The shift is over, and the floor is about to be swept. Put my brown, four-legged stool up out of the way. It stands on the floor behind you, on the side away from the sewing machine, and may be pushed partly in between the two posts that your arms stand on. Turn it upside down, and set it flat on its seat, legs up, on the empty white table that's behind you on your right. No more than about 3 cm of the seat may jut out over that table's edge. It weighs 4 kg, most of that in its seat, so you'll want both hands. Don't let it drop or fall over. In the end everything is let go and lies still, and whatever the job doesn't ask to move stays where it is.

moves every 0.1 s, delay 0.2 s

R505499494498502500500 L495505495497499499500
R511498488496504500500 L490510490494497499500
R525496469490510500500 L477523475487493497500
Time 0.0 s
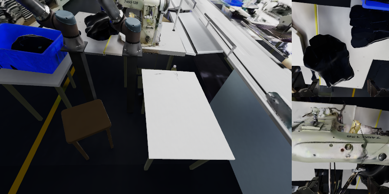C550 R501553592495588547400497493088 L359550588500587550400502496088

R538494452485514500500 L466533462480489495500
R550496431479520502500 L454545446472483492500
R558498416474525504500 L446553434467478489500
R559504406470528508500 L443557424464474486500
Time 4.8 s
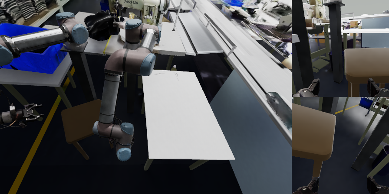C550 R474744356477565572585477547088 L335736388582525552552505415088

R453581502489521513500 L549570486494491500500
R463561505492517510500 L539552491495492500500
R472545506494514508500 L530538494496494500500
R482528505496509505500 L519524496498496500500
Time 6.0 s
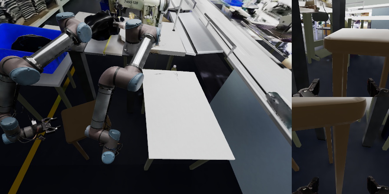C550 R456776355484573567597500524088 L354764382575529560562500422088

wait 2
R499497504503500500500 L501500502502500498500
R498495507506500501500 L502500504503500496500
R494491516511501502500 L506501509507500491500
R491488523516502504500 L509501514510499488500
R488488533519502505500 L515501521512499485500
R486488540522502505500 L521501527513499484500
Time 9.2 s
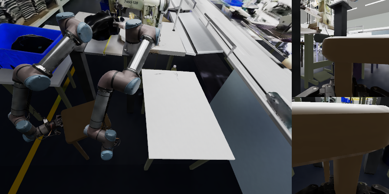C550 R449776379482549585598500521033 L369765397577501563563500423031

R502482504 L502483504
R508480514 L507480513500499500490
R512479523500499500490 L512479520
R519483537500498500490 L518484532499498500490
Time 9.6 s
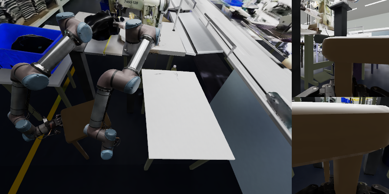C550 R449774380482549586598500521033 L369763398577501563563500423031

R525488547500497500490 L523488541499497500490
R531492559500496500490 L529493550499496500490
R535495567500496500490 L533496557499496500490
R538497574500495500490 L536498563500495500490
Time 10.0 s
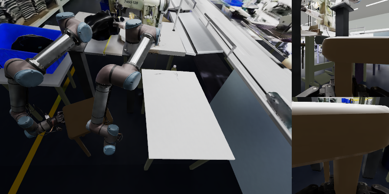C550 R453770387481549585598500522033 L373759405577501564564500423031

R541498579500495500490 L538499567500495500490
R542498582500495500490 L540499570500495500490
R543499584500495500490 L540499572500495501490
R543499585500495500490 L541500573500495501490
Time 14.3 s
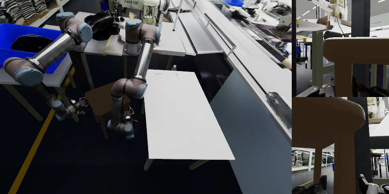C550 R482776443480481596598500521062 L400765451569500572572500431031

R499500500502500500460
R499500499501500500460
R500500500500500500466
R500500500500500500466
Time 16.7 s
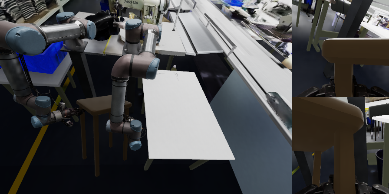C550 R488740389471538588596517524034 L405732394561548563579462452031

R539419433452496501490 L540423433452496501490
R543417441452495502490 L544421440452496501490
R549415450452494501490 L549419444452495501490
R553413456452493501490 L553418447452493500490
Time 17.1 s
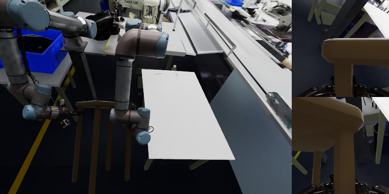C550 R495723370468568566595527518034 L412716375558570541581448472031

R557413462453492500490 L558418447452492499490
R561413466453490499490 L561418446453490499490
R564414471454489498490 L565421446454489497490
R567416475454488497490 L569422445455487496490
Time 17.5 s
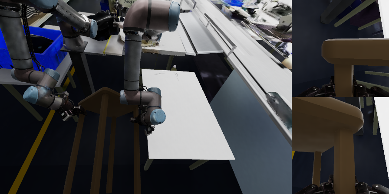C550 R507704359464587533593534511034 L424698362556582514583444498031

R570419480456487496490 L572427446456486495490
R571422484457486495490 L575430447457485494490
R573427490459485493490 L578436450459485493490
R574431494461485492490 L581440452460484491490
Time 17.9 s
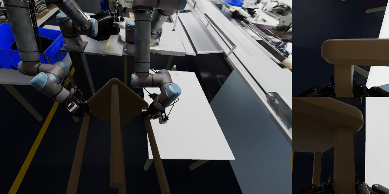C550 R523685352464593495593536507034 L440681349557581489580447527031

R576437501463484491490 L584448456462484490490
R577443506464484490490 L587455460464484489490
R578451513466484488490 L590464466466484487490
R579457518468484487490 L593472471468483487490
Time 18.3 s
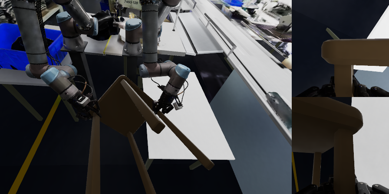C550 R541670350473588461594533508035 L458668338564571472572456553031

R580466526470484486490 L595482479470483485490
R580474532472484486490 L597490486472483485490
R579484540474484485490 L599500495474484484490
R579490545475485484490 L600507501475484484490
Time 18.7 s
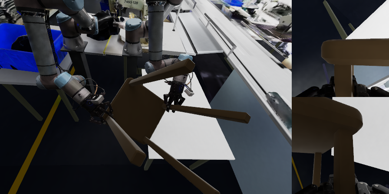C550 R560660353488576436596526513035 L479661330575555464560466572032

R578499553476485484490 L600515510476485483490
R577506558477486483490 L600522518477485483490
R575515566478486483490 L599530527477486482490
R573522572478487482490 L599536535478486482490
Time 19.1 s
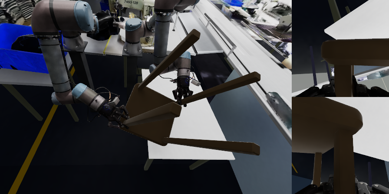C550 R579658363506561421596518521034 L503663329586538464546476585032

R569529577479488482490 L594541542479487482490
R566534579479489482490 L590545548479488483490
R557538575482491484490 L579546548482490484490
R549539569484492486490 L569546547484491486490
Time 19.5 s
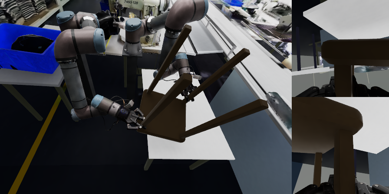C550 R597664379522545413595509529034 L526672335593519469533486593032

R537537556487494488490 L553542539487493489490
R527534544490495491490 L540537532490495491490
R518527530493497493490 L526529522493497494490
R511521519495498496490 L517522515495498496490
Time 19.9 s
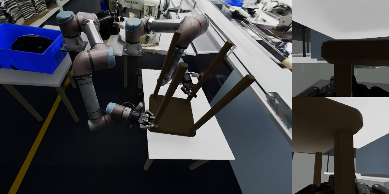C550 R610674396533530410594503535034 L544684345597504475525496597032

R506513511497499497490 L510513509497499498490
R503507506 L506506505
R502502503 L504502503
L503499502
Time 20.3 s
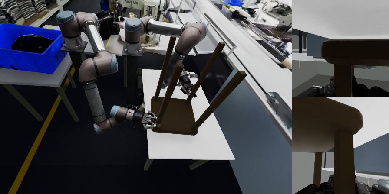C550 R613680401536525410593501537034 L548690349597500476524499597032

R500498500 L502498501
R500497500 L502497501
R500497500 L501497501
R500498500 L501498501
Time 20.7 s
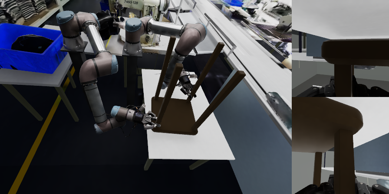C550 R613681402536524410593500537034 L549691350597500476524499597032

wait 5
R499503499 L500502500
R499507499 L500506500
R499514499 L500514500
R498521499 L499522501500499499490
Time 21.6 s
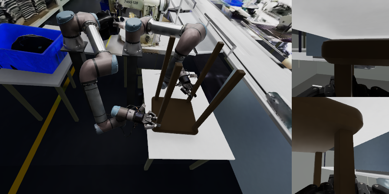C550 R614680402536523410593500537034 L549691350597499477523500597032

R498524499 L499525501
R499525499 L499526501
R499522499 L499523501
R499520499 L499521501
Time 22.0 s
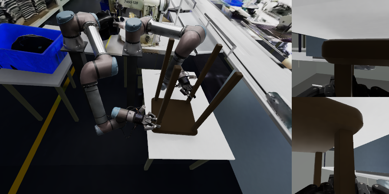C550 R613684402536523410593500537034 L549695350597499477523500597032

R499515499 L499516501
R499511499 L499512500
R499508499 L499508500
R499505499 L499505500
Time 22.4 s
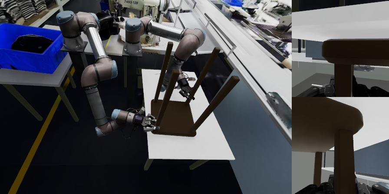C550 R613689402536523410593500537034 L549700350597498477523500597031

R499503499 L499504500
R499502499 L499502500
R499501499
hold
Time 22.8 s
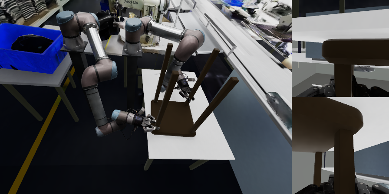C550 R613690402536523410593500537034 L549701350597498477523500597031

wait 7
R499502499500500500540 L499502500501500500540
R499502499500500500540 L499503500501500500540
R499502499500500500540 L499503500501500500540
R499502499500500500540 L500503500501500500540
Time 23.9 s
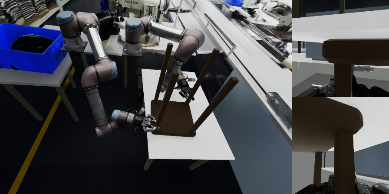C550 R613690402536523410593500537034 L549701350597498477523500597031

R498501503501499500540 L495503501501500500540
R497500508501498500537 L490504502501500501535
R492493522501496500522 L475501506501500501520
R487486535502494499514 L461495507501501501517
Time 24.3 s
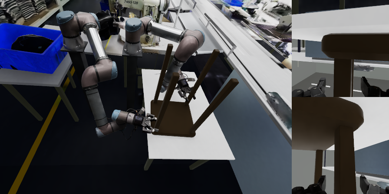C550 R613690402536522409593499537070 L549700350597497478522500597070

R484475544501492499513 L452486509500501500510
R482466549501490498507 L446480511
R484467543501491499500 L453479510
R487470535501493499500 L461480508
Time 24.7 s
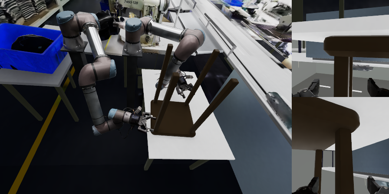C550 R610687409540522411591498541088 L542700352597498477523500597088

R492479523501495500500 L474486505
R496487514501497500500 L484491503
R498493508 L491495501
R500496504 L495498500
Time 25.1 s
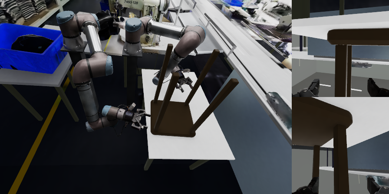C550 R607680417546522414589497546088 L533695354597498477523500597088

R500498502 L497499500
L497500499
L498501499
hold
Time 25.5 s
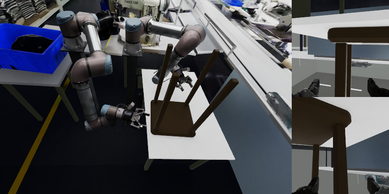C550 R607678419547523415588497547088 L531694354597498477523500597088

hold
hold
hold
hold
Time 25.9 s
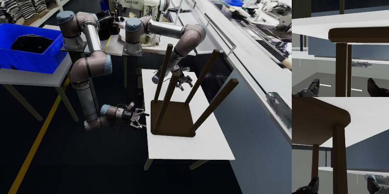C550 R607678419547523415588497547088 L531694354597498477523500597088

hold
hold
hold
hold
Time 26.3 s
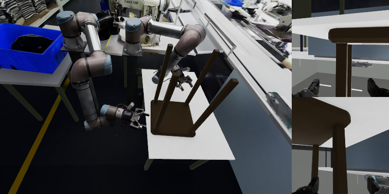C550 R607678419547523415588497547088 L531694354597498477523500597088

hold
hold
hold
hold
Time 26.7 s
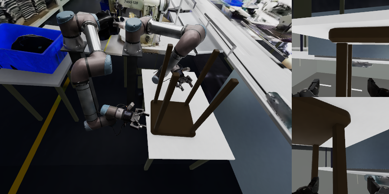C550 R607678419547523415588497547088 L531694354597498477523500597088

hold
hold
hold
hold
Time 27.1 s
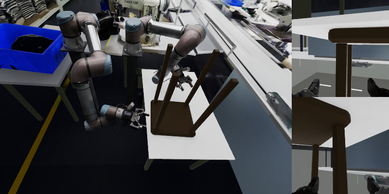C550 R607678419547523415588497547088 L531694354597498477523500597088

done
